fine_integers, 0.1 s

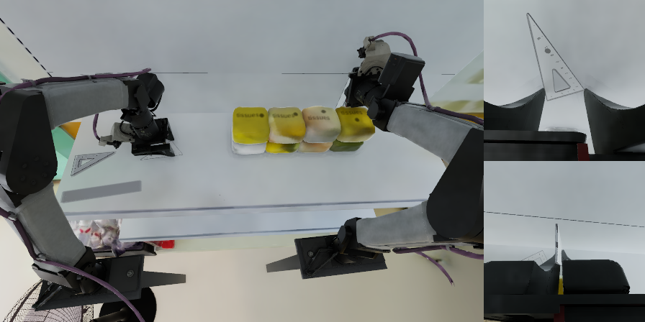R 428 -402 145, 91 -6 -42, 0 -99 14, 2. L 350 148 13, 0 -1 -100, 100 8 0, 57. Camera -32 -10 618, 46 -9 -88, -10 -99 5
42770,-40152,14528,25512,1129,16208,161,35046,14823,1254,21171,23038,-124,5680

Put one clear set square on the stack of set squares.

42782,-40158,14164,25699,1047,16097,0,35216,14761,1885,21234,23107,-165,3991
